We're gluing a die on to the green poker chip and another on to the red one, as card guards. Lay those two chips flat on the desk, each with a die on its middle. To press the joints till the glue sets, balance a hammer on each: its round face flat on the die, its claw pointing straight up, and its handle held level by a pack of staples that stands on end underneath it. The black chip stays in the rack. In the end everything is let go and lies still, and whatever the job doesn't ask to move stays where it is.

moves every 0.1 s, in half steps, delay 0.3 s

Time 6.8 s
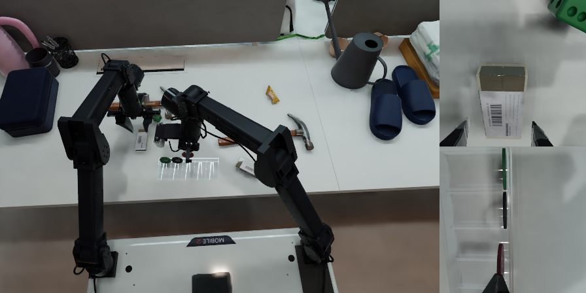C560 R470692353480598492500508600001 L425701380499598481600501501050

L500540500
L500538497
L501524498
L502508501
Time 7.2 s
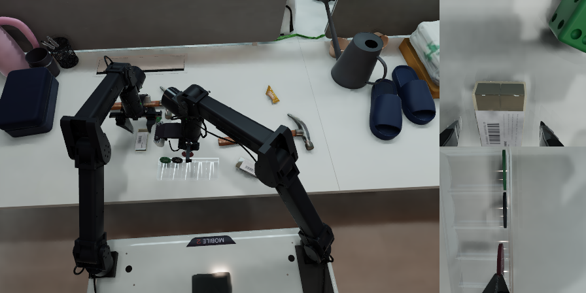C560 R470691353480598493500507600001 L426706381499598482600501501060

L500498503503500500460
L500498500501500498460
L502496501503500500474
L502496501502502501482
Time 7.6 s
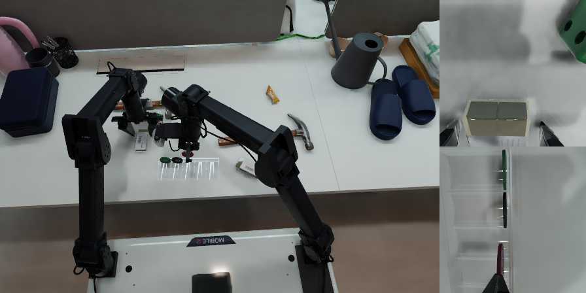C560 R470691353480598493500507600001 L426710381499598481600501501053

L499496502500500500482
L499498502500500500483
hold
hold
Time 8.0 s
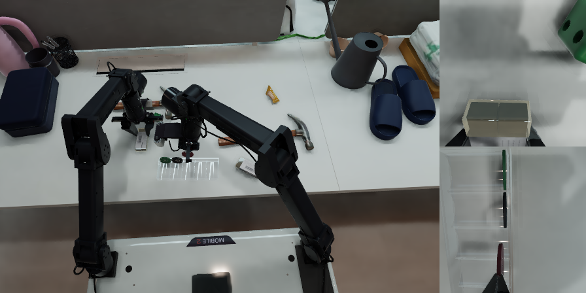C560 R470691353480598493500507600001 L426710381499598482600501501038

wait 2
R522500508503502500499 L499480502
R541500517507504498499 L500460506
R580498536515506495499 L490450505505498504490
R613498553521508492499 L482456500505494507490
R633498560525508490499 L459464499521478521490
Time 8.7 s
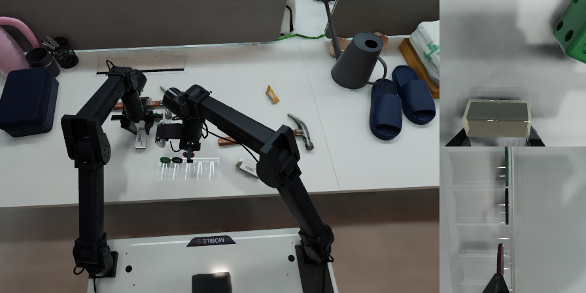C560 R472691353480598493500507600001 L426707382499598483600501501038

R636498563526508491499 L438468499538464536490
R636502563526506491499 L421472505556452546490
R635504562528506490499 L413476512563448550490
R637506562526506488499 L409476510564446551490
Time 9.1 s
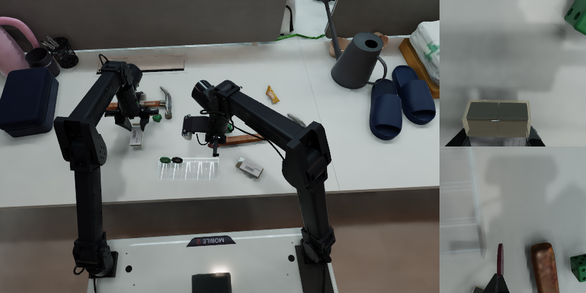C560 R498689362485599507507494600001 L420699379490599491599511511038

R637506562526506488499 L406474511566446552490
R637508562526506488499 L406472508566446552490
R639510563526506488499 L407468506566446552490
R637512562526506488499 L407464503566446552490
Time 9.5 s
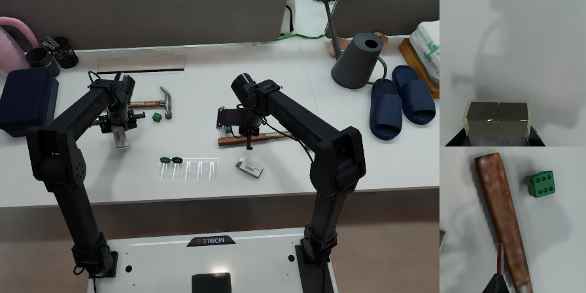C560 R520689371491597521510480598001 L406697378462591514586529542038

R637512562526506488499 L405462499567446554490
R639514560526506488499 L405460497567446554490
R640514561526504488499 L405460494567446554490
R635516562526504488499 L417466494562450551490
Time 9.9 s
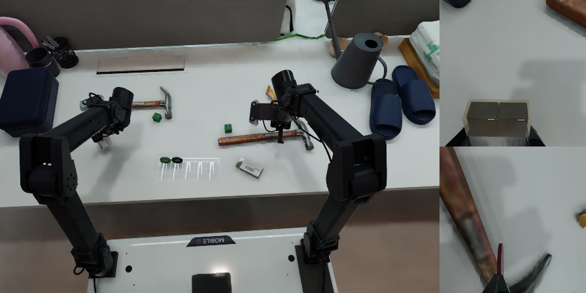C560 R547691381498594535514466593002 L390694377430566526557531576038

R632520562526504488499 L431474490556452549490
R598532551519502493499 L453490493540468533490
R572538545515500495499 L468504494525482520490
R531538532507498498499 L483516498515492510490
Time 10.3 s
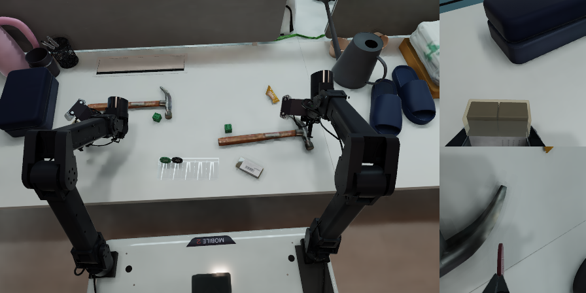C560 R574694391507587549516450585002 L374690375407532519523513596038

R511538520 L493524499508494507490
R501532511 L498522499503496505490
R501530508 L498518499503496505490
R500520506 L498504499506496505490
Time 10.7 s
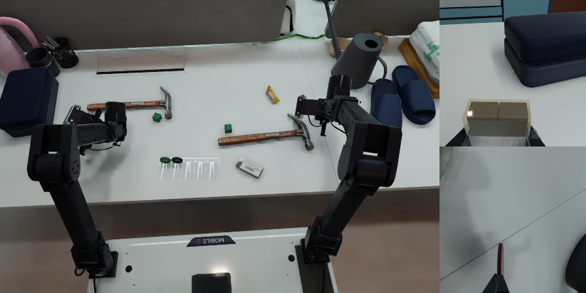C560 R586700398510583555515444582002 L369692375403520513513501599038

R500514503 L498498496505496504490
R500508503 L498496496505498504490
R500508503 L498496496
R500508503 L498496499
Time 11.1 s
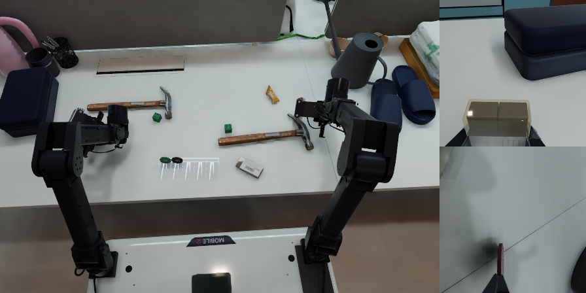C560 R587703398510583555515444582002 L369696375403520512513501599038

R500508503 L498496499
R500506503 L498496499
R500504500 L498496499
L498496499
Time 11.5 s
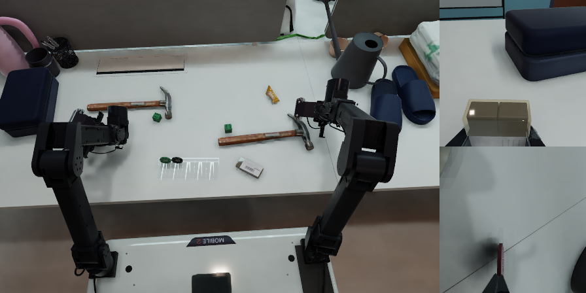C560 R587703399510583555515444581002 L368696375403519512512500599038

hold
hold
hold
R500500497500500500514 L500498500500498500523
